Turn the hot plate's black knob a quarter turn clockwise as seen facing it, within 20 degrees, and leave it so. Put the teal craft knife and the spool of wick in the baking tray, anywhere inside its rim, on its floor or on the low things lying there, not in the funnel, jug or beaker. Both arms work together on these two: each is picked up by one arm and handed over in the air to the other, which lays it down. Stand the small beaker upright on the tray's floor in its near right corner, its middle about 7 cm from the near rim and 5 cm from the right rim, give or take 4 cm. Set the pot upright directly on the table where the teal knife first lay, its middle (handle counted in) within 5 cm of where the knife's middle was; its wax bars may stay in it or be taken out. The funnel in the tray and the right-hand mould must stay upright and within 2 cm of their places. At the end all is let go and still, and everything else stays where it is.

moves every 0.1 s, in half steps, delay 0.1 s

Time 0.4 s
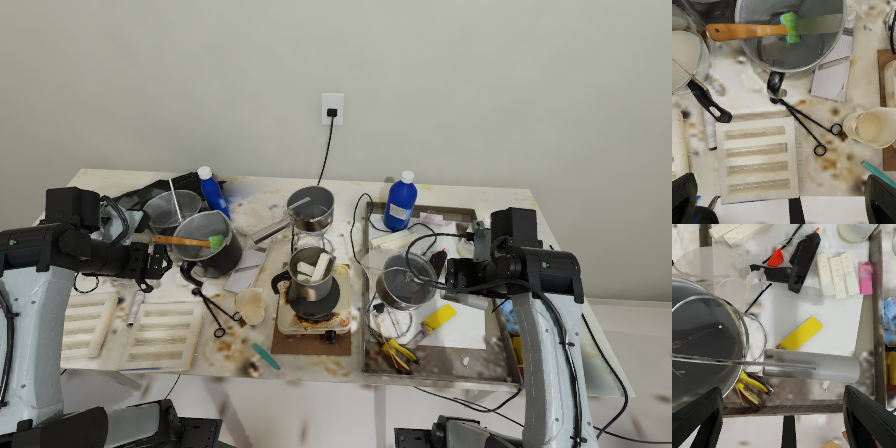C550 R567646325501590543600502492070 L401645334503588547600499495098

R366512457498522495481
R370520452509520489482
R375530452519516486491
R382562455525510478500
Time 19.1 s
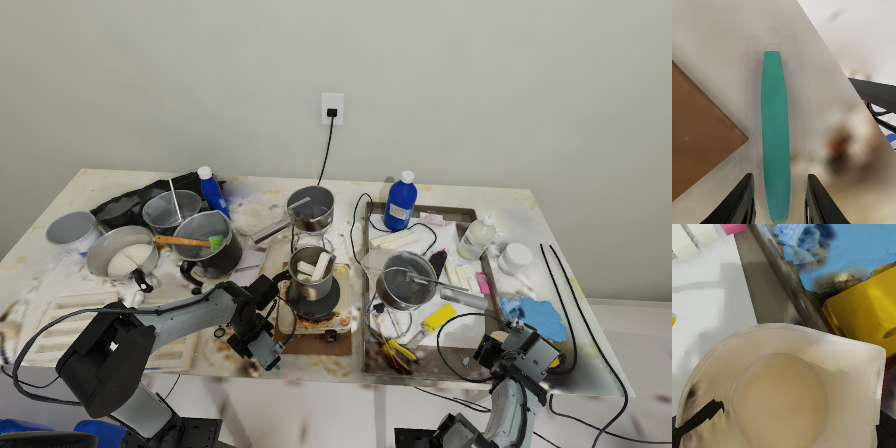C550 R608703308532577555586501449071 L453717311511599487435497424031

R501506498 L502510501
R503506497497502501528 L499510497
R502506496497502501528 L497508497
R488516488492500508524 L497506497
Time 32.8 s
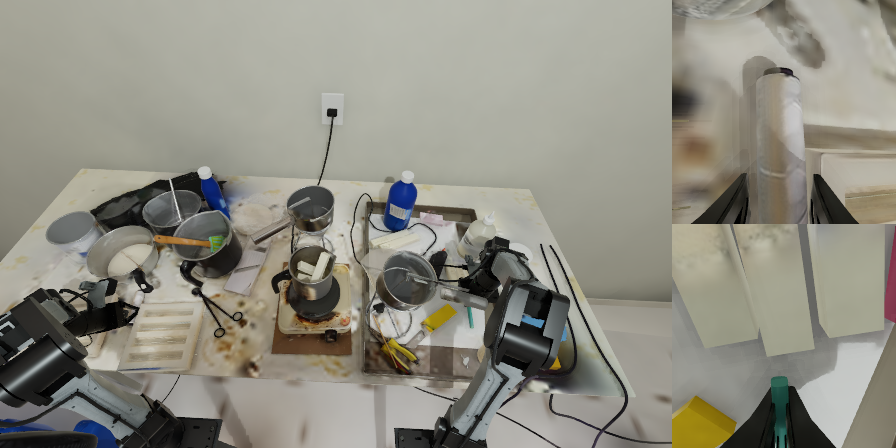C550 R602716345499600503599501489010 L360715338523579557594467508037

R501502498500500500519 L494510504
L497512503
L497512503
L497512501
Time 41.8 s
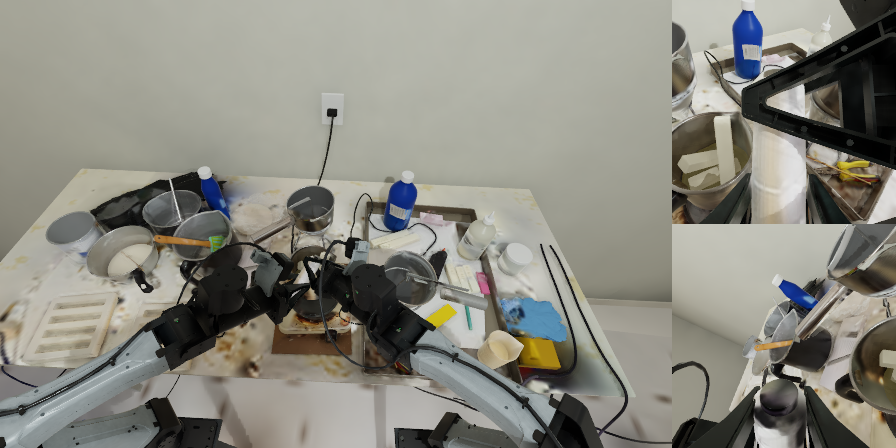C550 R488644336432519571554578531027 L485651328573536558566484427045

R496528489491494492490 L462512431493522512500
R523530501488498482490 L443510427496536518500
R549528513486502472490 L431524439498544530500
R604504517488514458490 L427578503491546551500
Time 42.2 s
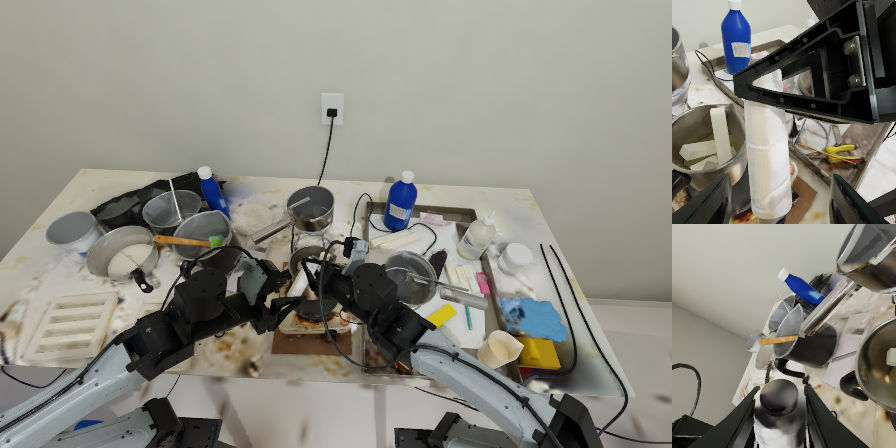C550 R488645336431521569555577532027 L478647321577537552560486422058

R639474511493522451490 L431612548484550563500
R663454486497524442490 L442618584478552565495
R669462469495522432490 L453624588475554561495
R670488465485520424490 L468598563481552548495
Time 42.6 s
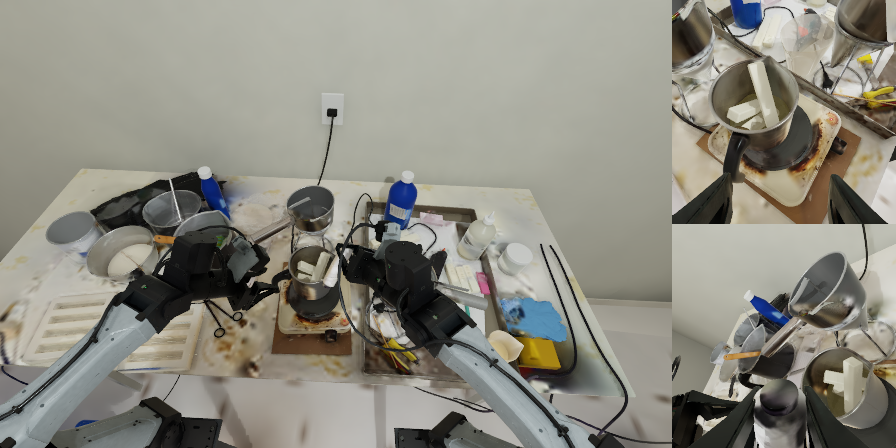C550 R509636341444531577572564527027 L465661335567563539553496415055

R675512470477520418490 L476566540489546535500
R681530475470520415490 L483544519493538525500
R682536477466518413490 L486538511492530518500
R683544482463518414490 L489534504490522513500
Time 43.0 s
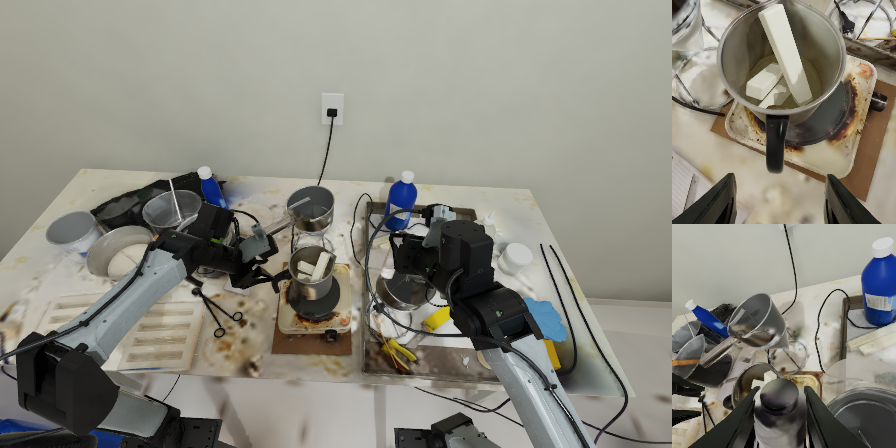C550 R537627341469545584592536515027 L461670346559577524537501407052

R681548485460516417490 L493530501489516510500
R680550487456516420490 L495522496490510507500
R678544488457516424490 L497518492492506503500
R671556489452518435490 L496516489492504503500
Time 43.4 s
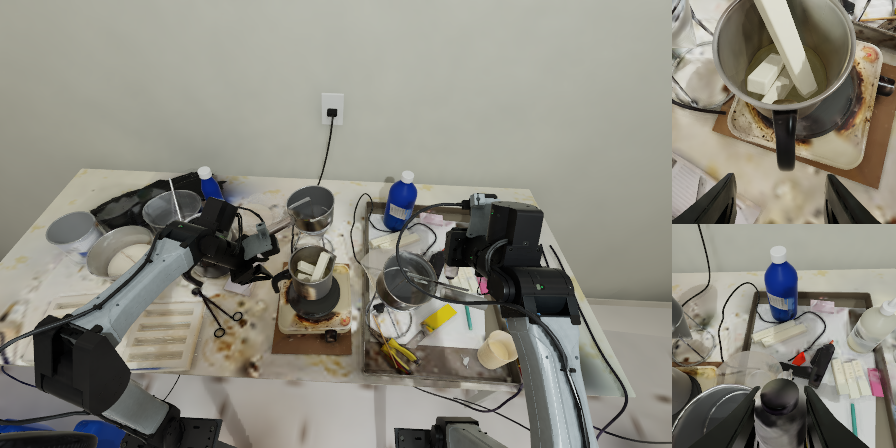C550 R567628343501561580600499500027 L460672348557580520531502405052

R664566489450520445490 L496516489490504502500
R644594491445520465490 L496516489490502502500
R627614494444518484490 L495516491490502502500
R596640496443516506490 L499514493493502501500
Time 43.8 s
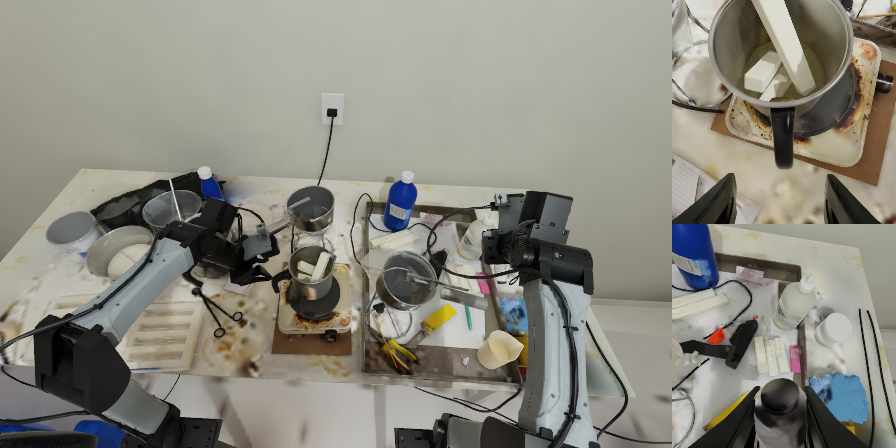C550 R594638346525572564596474491027 L460673348557580519530501405052

R573656497442512523490 L500510496
R550666500445510535490 L502504496
R538672499447508542490
R525672498449508541490
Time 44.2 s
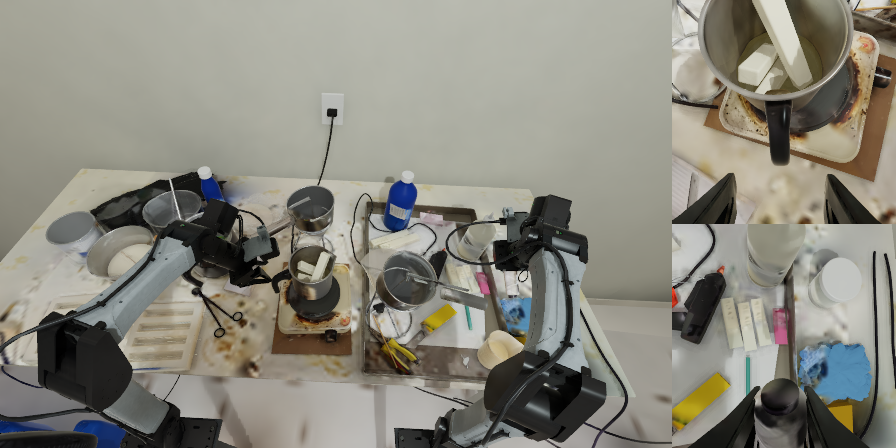C550 R609662349522588541598481490027 L459674347556581516529499404052

R517670496453506538490
R503660488456504531490
R495652482459504524490
R488622477464502517490
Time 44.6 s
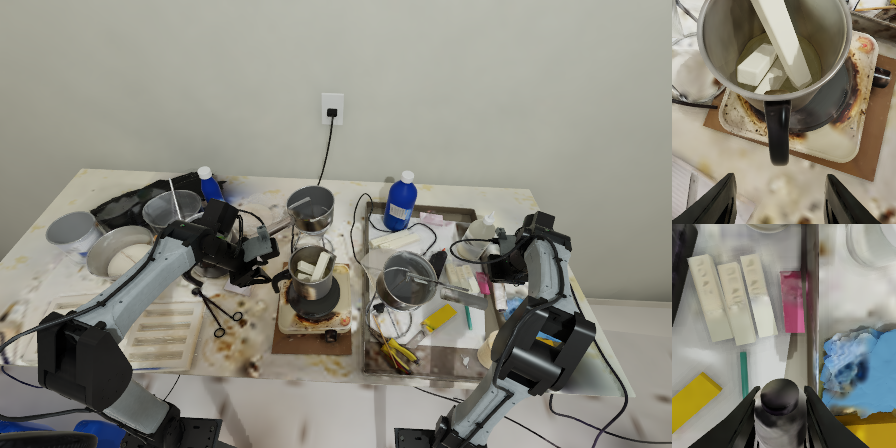C550 R614690351507598521599495490027 L459674347556581516529499404052

R482606470468502514490
R480584465471502511490
R479570463472502510490
R481554463474502508490
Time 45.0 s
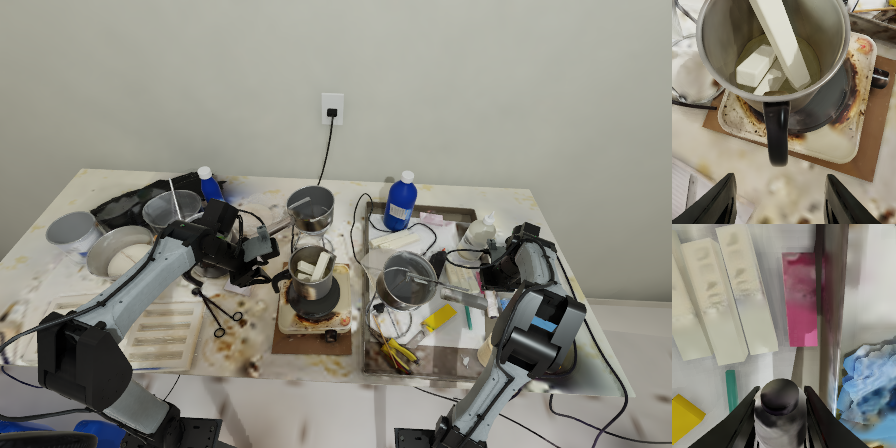C550 R615704352503599513599499490027 L460674347557581516529499404052

R482548462474502508490
R481538459475502507490
R480530456475502507490
R480526456475502507490
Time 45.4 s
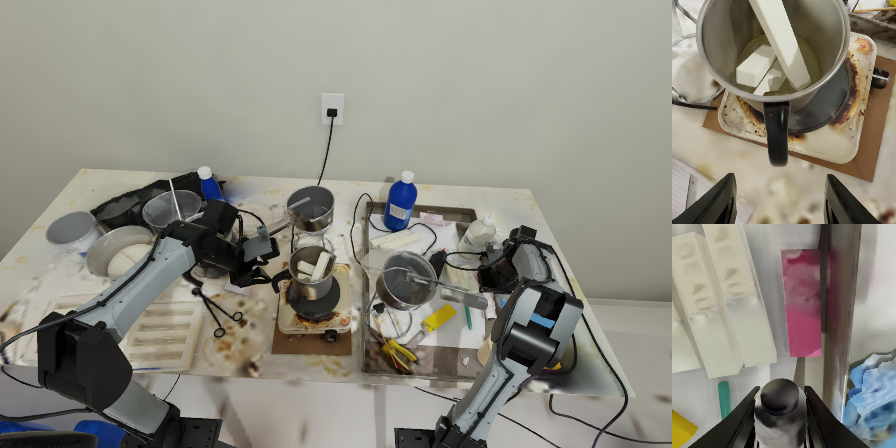C550 R615708353502599512599499490027 L460674347557581516529499404052

R480524456475502507490
R478524455475502507490
R478524455475502507490
R478522460477502507490
R480516465482502507490
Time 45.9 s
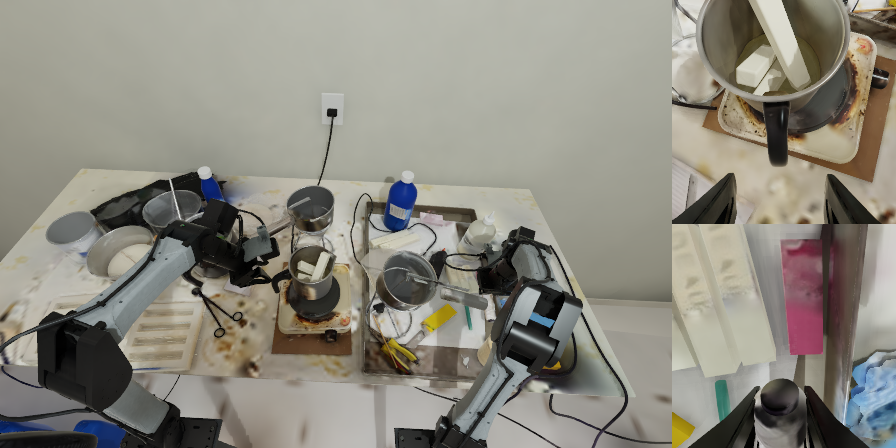C550 R615709351502600509600499490027 L460674347557581516529499404052

R485508474487502505490
R492502483492504503490
R494498493
hold
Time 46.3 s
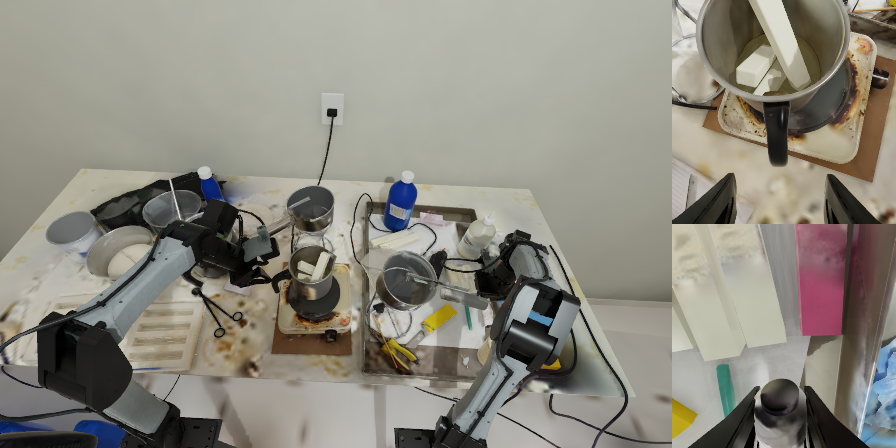C550 R613711347499600502599501489027 L460674347557581516529499404052

hold
R503498503
R503498503
R503498503
R503498503
R503498503
R503498503
R503498503
R503498503
R503498503
R503498503
R503498503
R503498503
R506508507505500498490 L512512516503494499500
R507520510505500498490 L523524532508488497500
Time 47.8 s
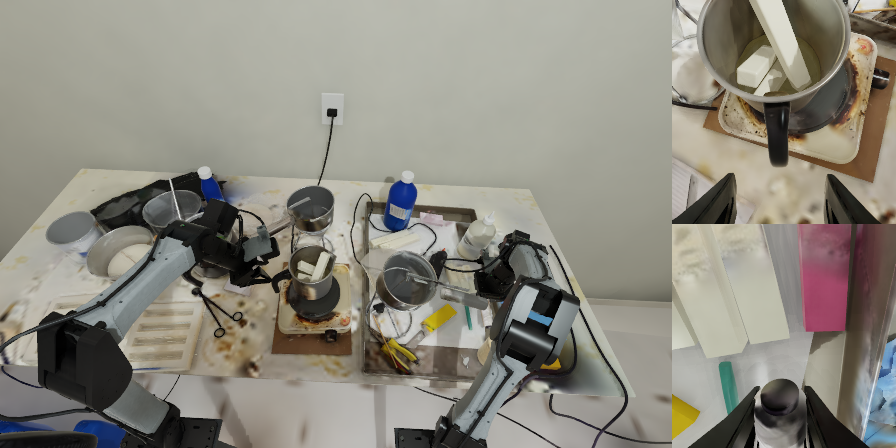C550 R612711347499600501599501489027 L460674347557581517529499404052

R503532503 L537546531505488498500
R495542491497498501490 L543560526502490501500
R495536487495498502490 L540560518501494503500
R497524492 L533556514498496504500
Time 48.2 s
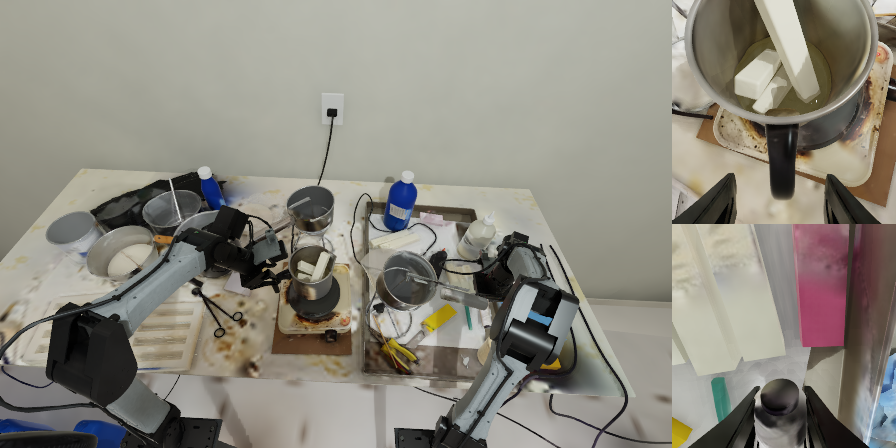C550 R613714348500600504599500489027 L465682350558580518532498405052

R499514493 L519532512501496503500
R497510492 L510514513503496503500
R497510492 L502502510505496504500
R496510489 L499500506505496504500
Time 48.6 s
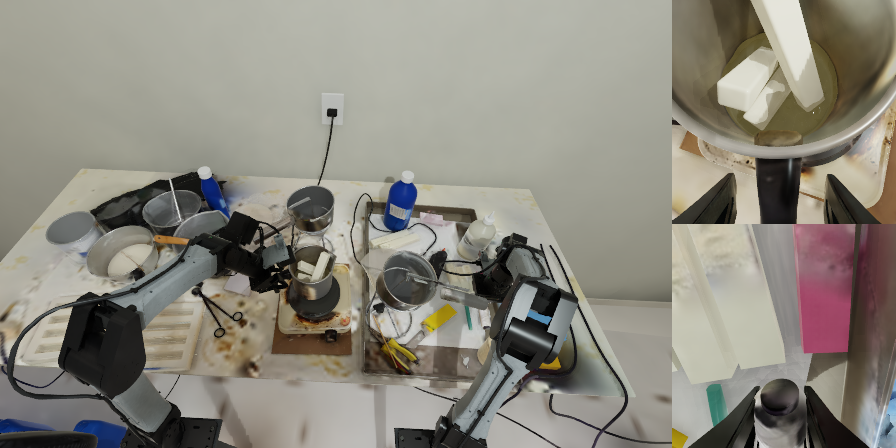C550 R613715349500600504599500489027 L468687351558580517532497405052

R495510491497500503519 L500502504503496503500
R497508492497500503519
R497504497499500502517
hold
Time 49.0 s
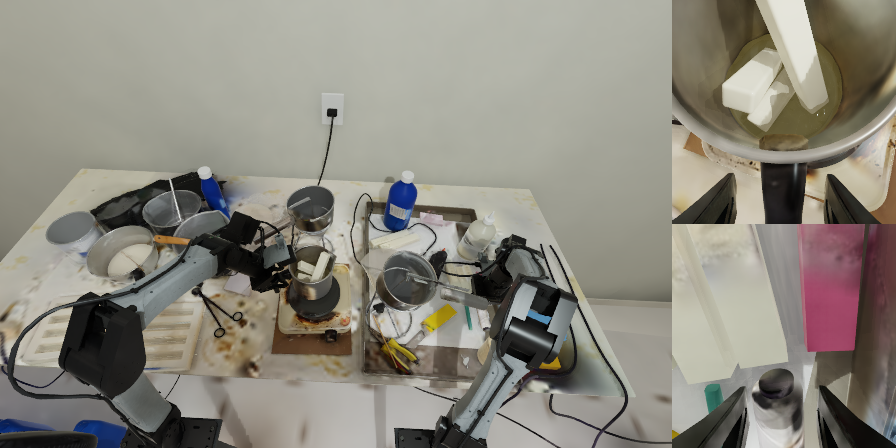C550 R613716348500600503599500489044 L468687351557580518533498406052

L498500499499500502460
L497500497499500502460
L500496496499500502468
L499492497499500502483
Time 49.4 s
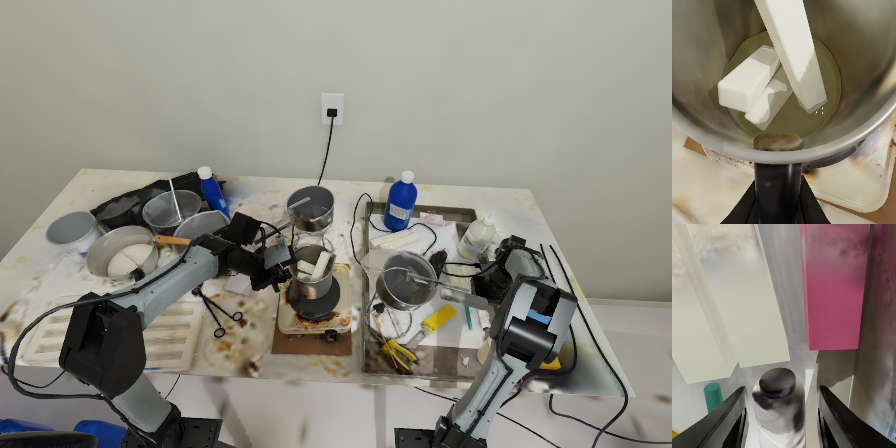C550 R612716347500600502599501489044 L468688351556581518533498406018

L502484501500500500484
L505478504500500500484
L505478504
L503478503
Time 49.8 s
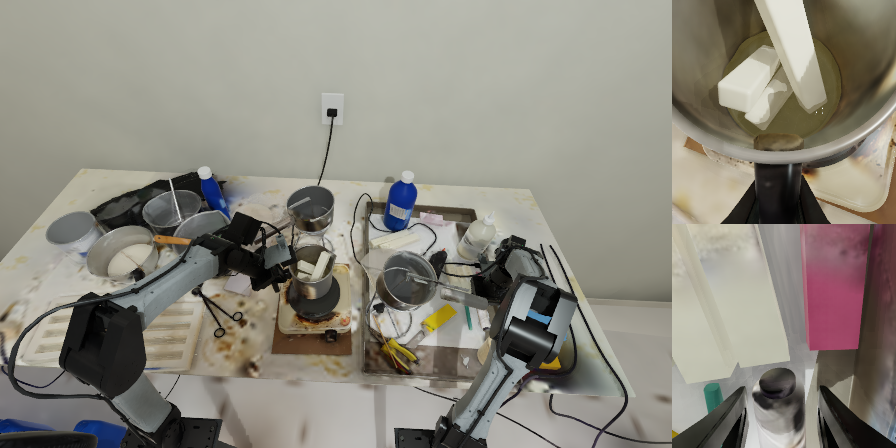C550 R612716347500600502599501489044 L468688351555581518533499406018

L503480503
L503482503
L503480503
L505480504
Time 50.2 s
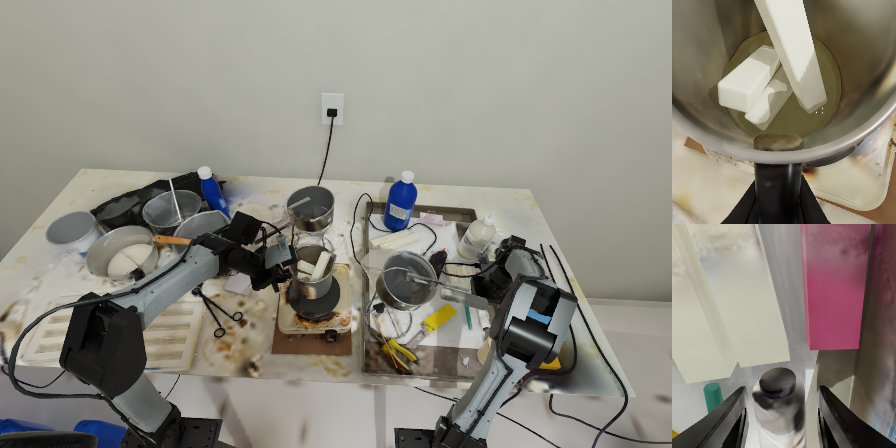C550 R612716347499600502599501489044 L468687351555582518534498406018

L505482504
L506484507
L508486508504502495490
L508486508505502493490
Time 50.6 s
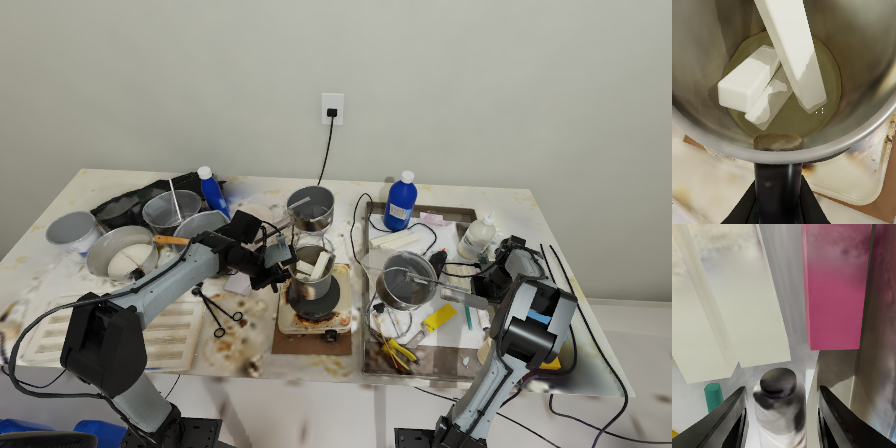C550 R612716347499600502599501489044 L468687351554583517534497406018

L508486508507502494490
L508488508507502494490
L508488506507502494490
L508488508507502494490
L508488506507502494490
L508488506505502493490
R492466492497498503500 L497474497504482495490
R486434483492498508500 L485462485503462499490
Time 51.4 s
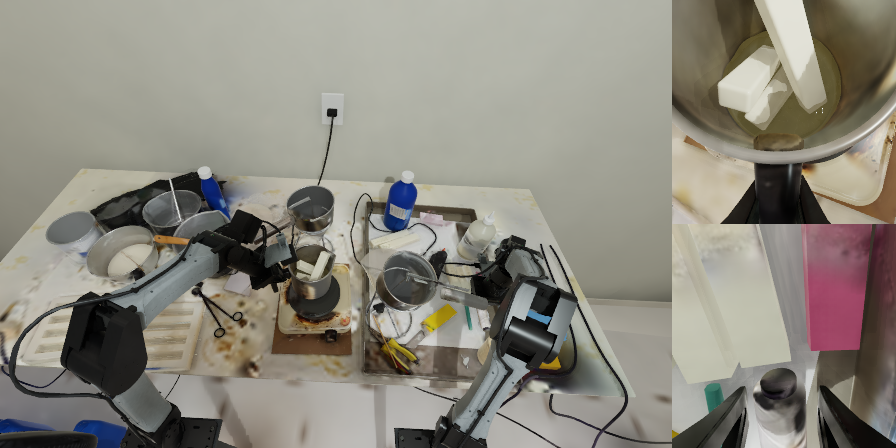C550 R612716347499600502599501489044 L468687351554582517535497406018

R494376499507498503500 L462460446500444500490
R506326520528500497500 L446458413501434503490
R508324521536500492500 L434464397502428505490
R508342512537502490500 L427472398502422505490
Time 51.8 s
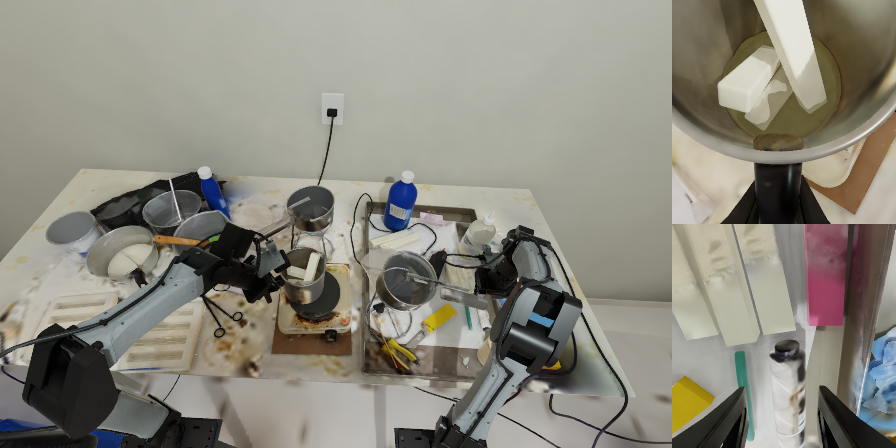C550 R612702349498600506599503490044 L463682340549583528554496416018

R503404499522502494500 L419480406501416507490
R499454497510500498500 L409488410501412512490
R500480500 L406488415504408511490
R501484503 L405484419507406510490
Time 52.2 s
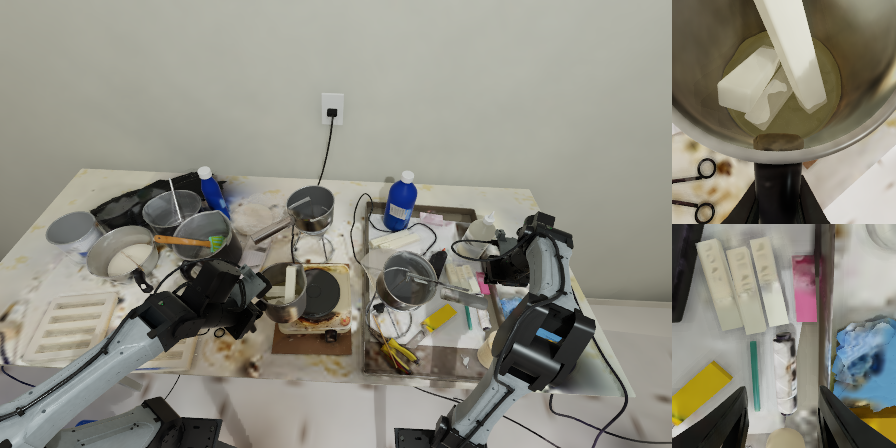C550 R612688349501598518599501490044 L456677320538583540577496436018

R503482503 L413484429510408507490
R503484503 L420482443514410504490
R502484505 L431494463515412505490
R504484506 L441496481519412506490
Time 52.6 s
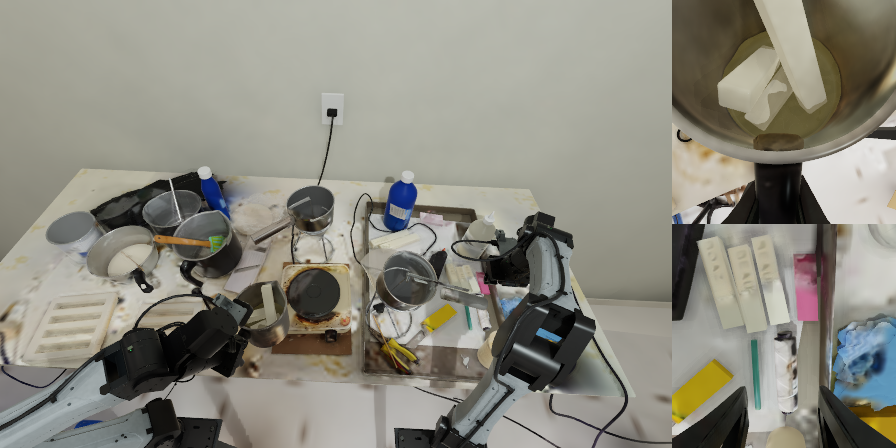C550 R612688349501598517599501490044 L451675302527585546592492461018

R503486503 L452500501523412508490
R501490503 L464500513528412510490
R501496498 L473502527533414510490
R501496498 L478506536536418513490
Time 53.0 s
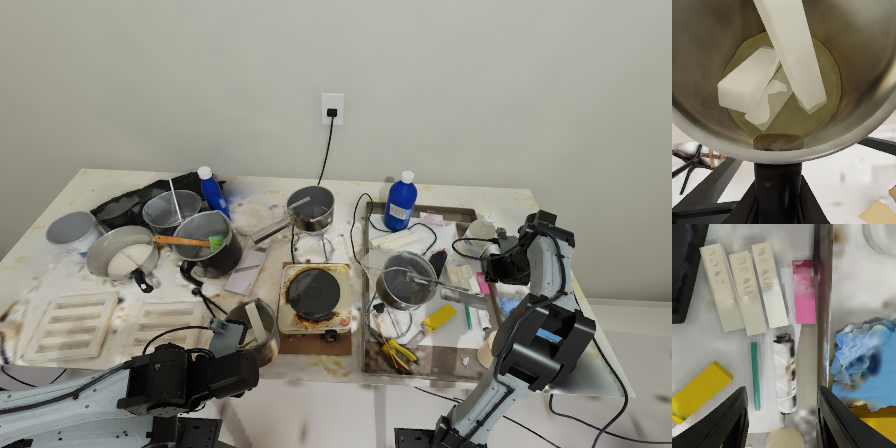C550 R612687350501598519599501490044 L452681292511589544599492491018

R500496500 L478508545538426517490
L476508550540436524490
L471500551539450526490
L467492551541460527490
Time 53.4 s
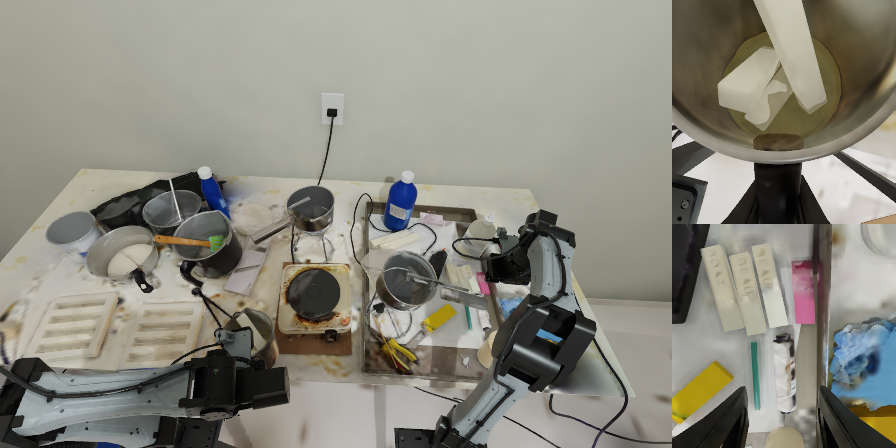C550 R612686350502598519599500490044 L456688291494590543597494525018

L462484551540474528490
L456480551538482532490
L451474548538490534490
L446470548536496533490
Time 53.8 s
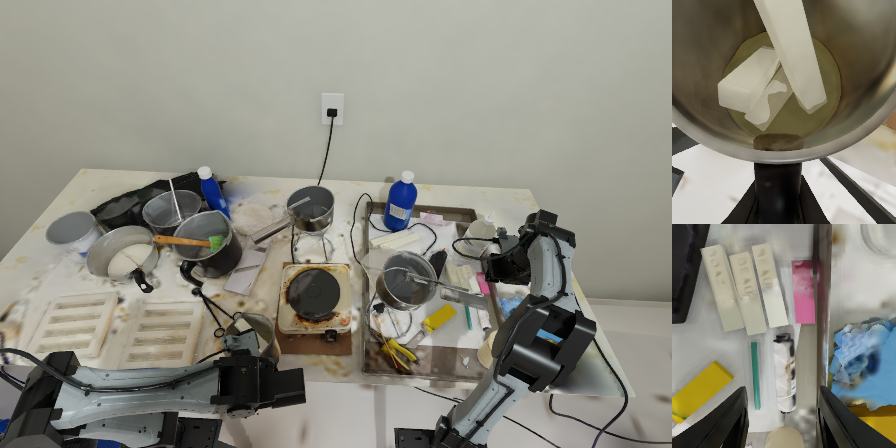C550 R612686350502598519599500490044 L460692292489590542592493539018

L442466547535500535490
L441466546535502535490
L439466545534502537490
L439466545536502538490
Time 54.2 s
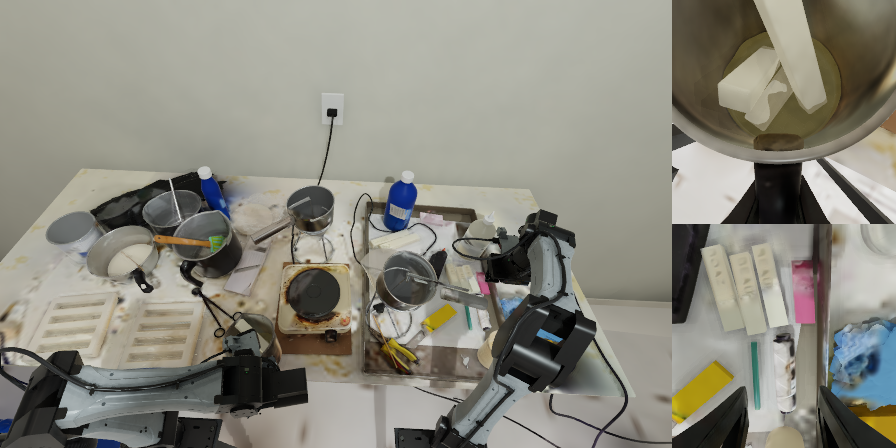C550 R612686350502598519599500490044 L460692292489590542591492541018

L439466545534502537490
L442466542533504534490
L448468538530504531490
L454470535527504527490
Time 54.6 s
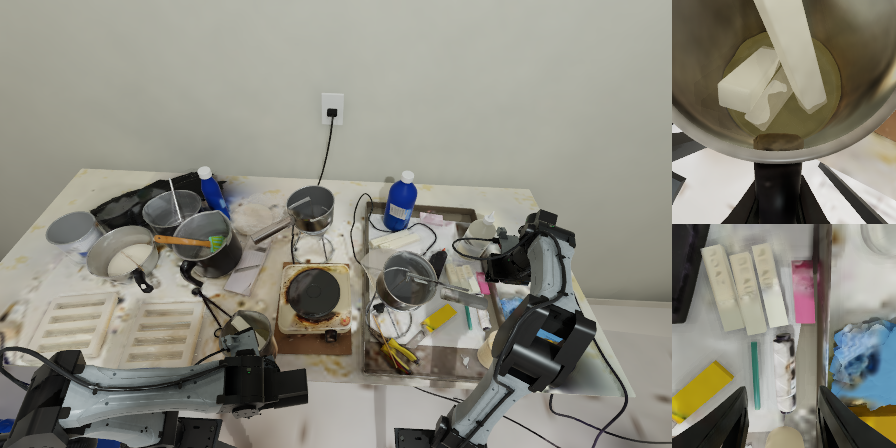C550 R612686350502598519599500490044 L458691293484588545591495541018

L462474531525504524490
L471478527521504518490
L480482522518504514490
L486486518514502508490
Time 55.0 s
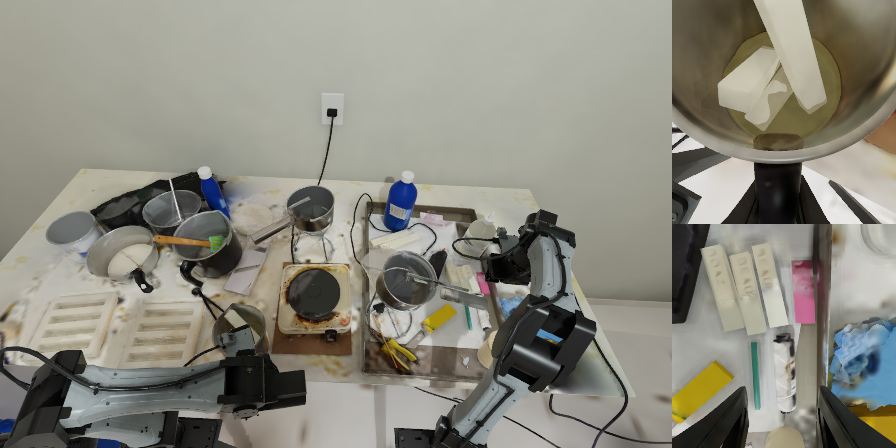C550 R612686350502598519599500490044 L454689296478583550592500540018

L492490514510502507490
L496494509507502503490
L498498504
hold
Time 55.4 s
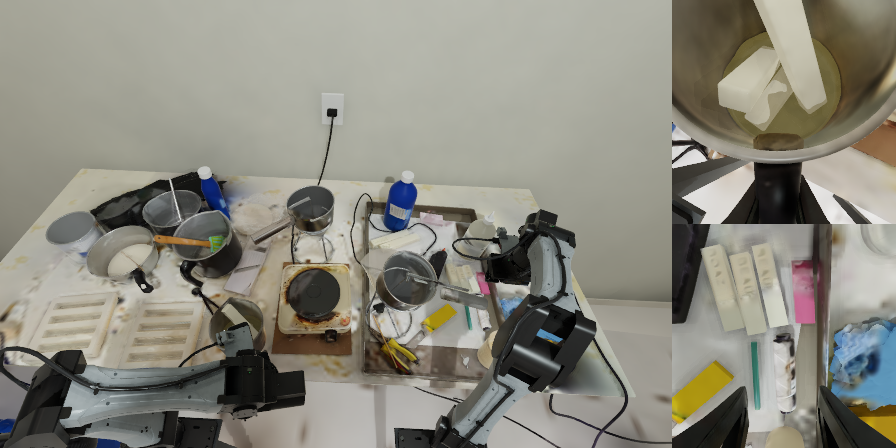C550 R612686350502598519599500490044 L453688297476580555592501539018

hold
hold
hold
L507522488500498496490
L517542477500496491490
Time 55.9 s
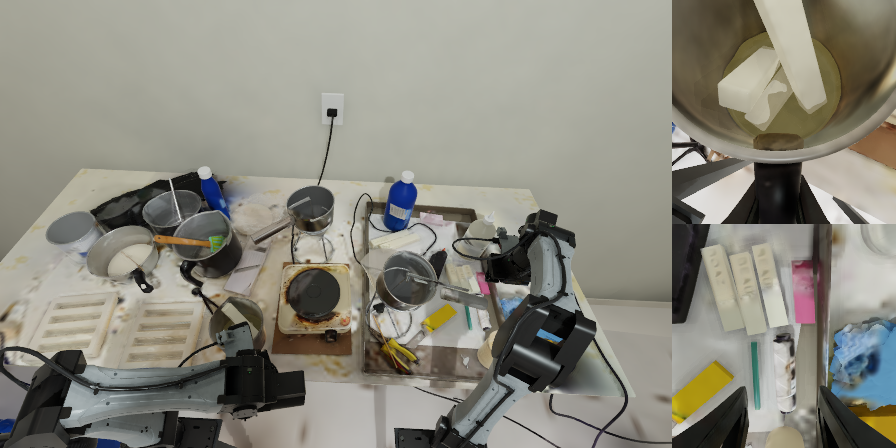C550 R612686350502598519599500490044 L453687298476580556592500539018

L517558470499498493490
L516566472
L507560479497498497490
L499554487496498500490
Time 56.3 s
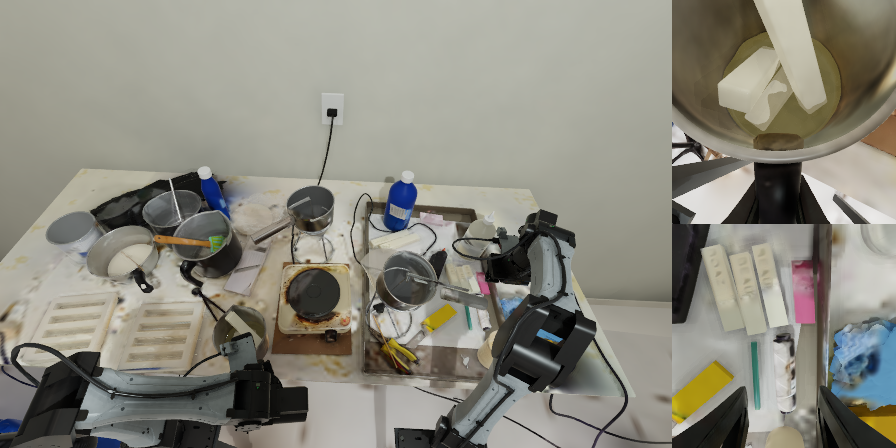C550 R612686350502598519599500490044 L454694295476579557592500539018

L499540488494498499490
L501530487492498499490
L502522486491496496490
L502522481488496497490
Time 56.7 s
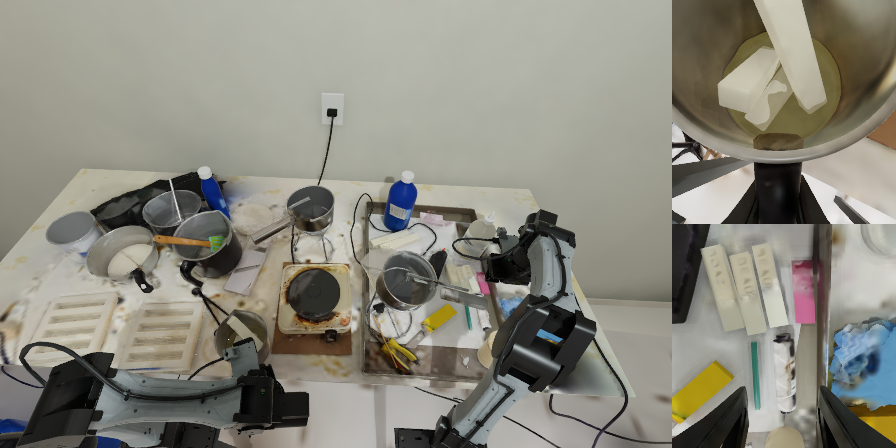C550 R612686350502598519599500490044 L454698294476579557592499539018

L500524480486496498490
L497526477485498500490
L488524477483496504532
L479520478485496509532
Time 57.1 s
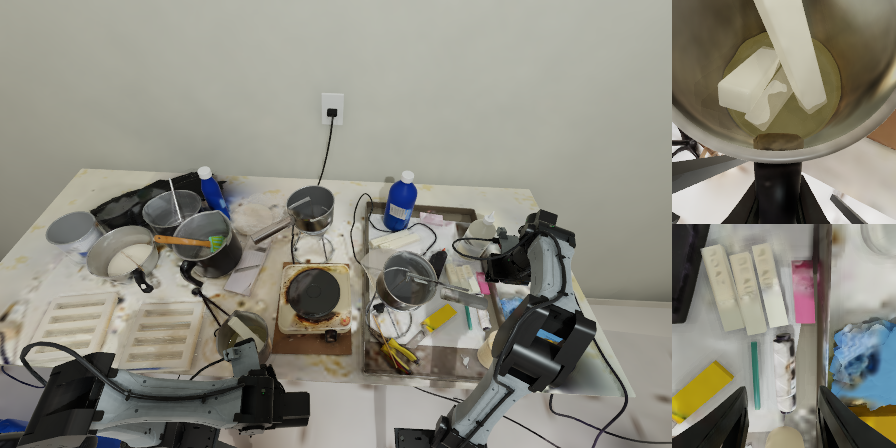C550 R612686350502598519599500490044 L455699294477579557592498540021

L483502473483496508524
L491490466481496505500
L496474463481500505500
L496464463482504505500
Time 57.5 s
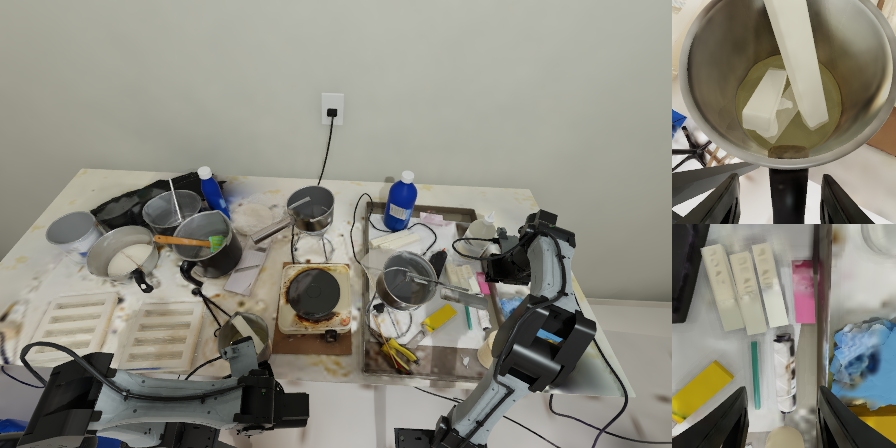C550 R612686350502598519599500490044 L453695295474576560592502538048

L496450465483510504500
L499438467483516499500
L503442469483516495500
L504452471483516495500
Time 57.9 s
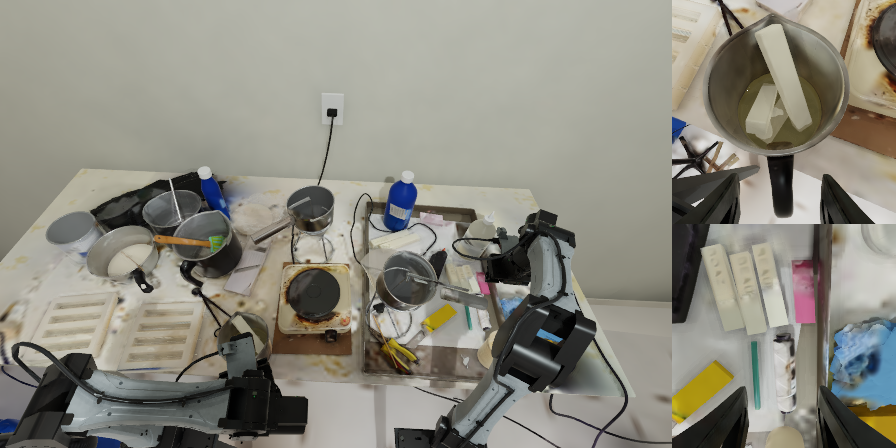C550 R612686350502598519599500490044 L455683294479574564595499532048

L501484472480510500500
L499508471479506504500
L500524470477502503500
L503526469476500500500
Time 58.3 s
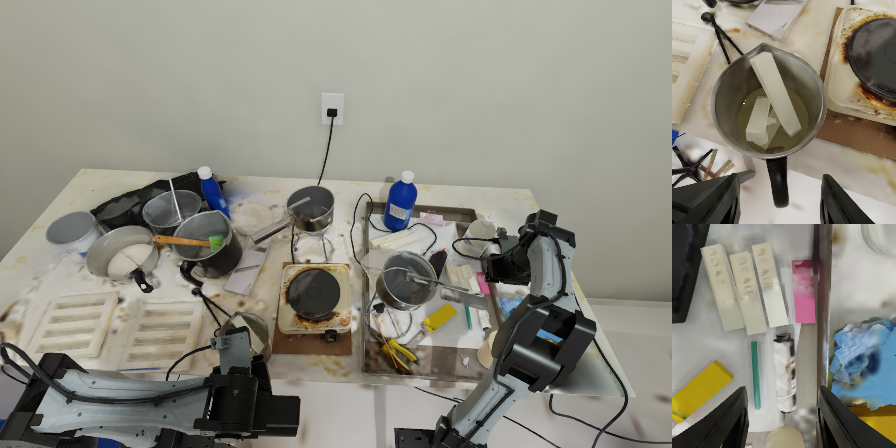C550 R612686350502598519599500490044 L455676294484573566596498526048

L505528469477500499500
L505528469477500499500
L505528469477498499500
L504526471477496497500
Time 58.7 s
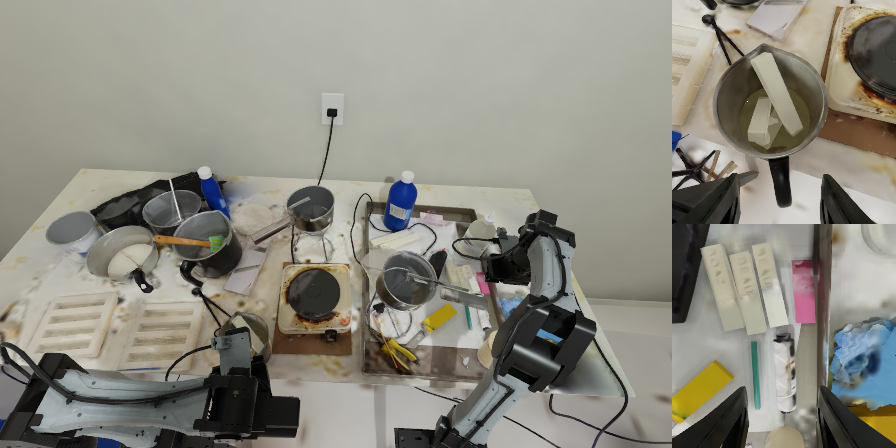C550 R612686350502598519599500490044 L455676294484574566597499525048

L503524473479496497500
L503520477482496496500
L501516483486498498500
L500512489491498500500
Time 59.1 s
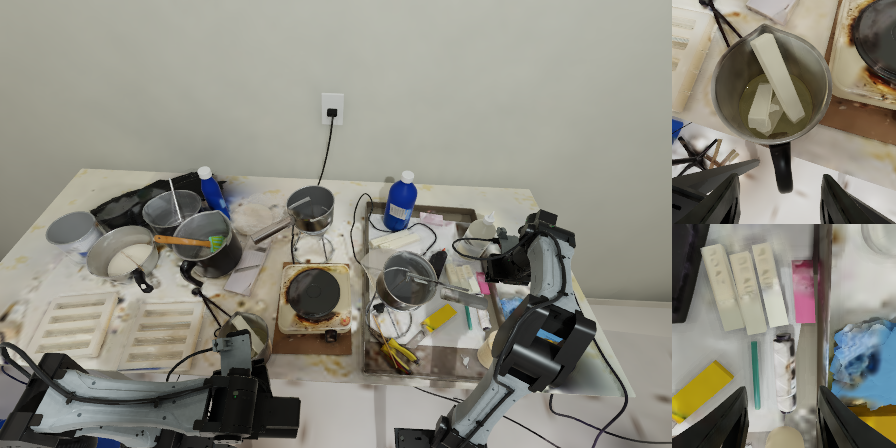C550 R612686350502598519599500490044 L455678291484578561597499526048

L498508495
L498504499
hold
hold
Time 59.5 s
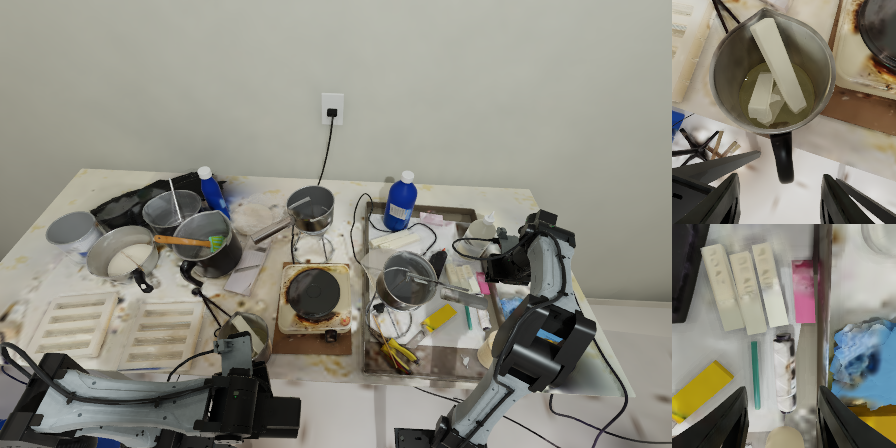C550 R612686350502598519599500490044 L456679290484580558596500526048

hold
hold
hold
hold
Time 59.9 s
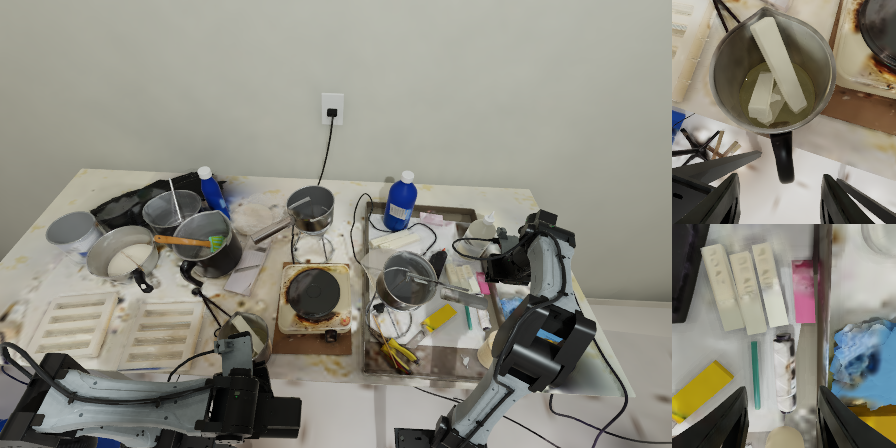C550 R612686350502598519599500490044 L456679290484580558596500526048

hold
hold
hold
hold
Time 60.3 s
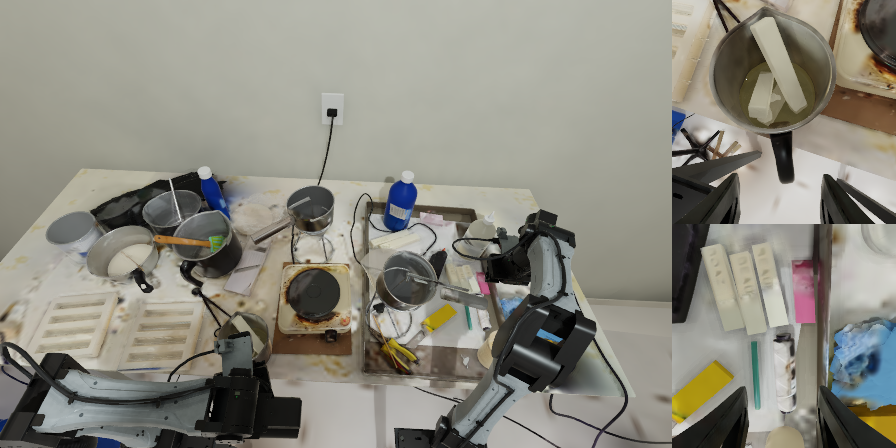C550 R612686350502598519599500490044 L456679290484580558596500526048

hold
hold
hold
hold
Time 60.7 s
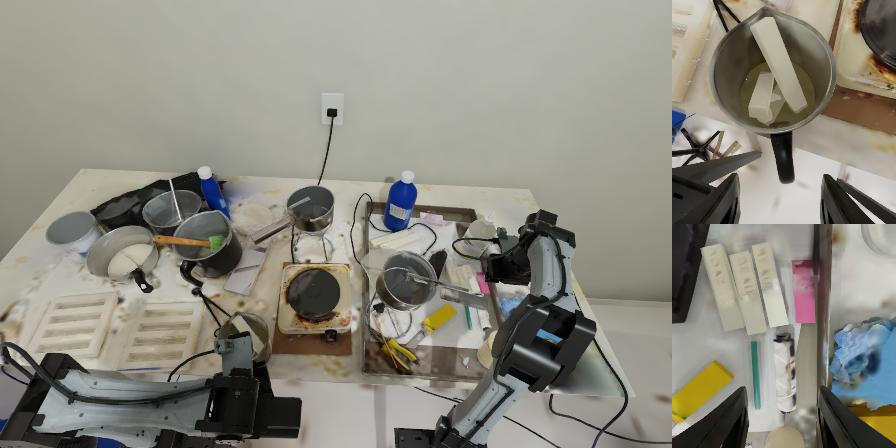C550 R612686350502598519599500490044 L456679290484580558596501526048

done
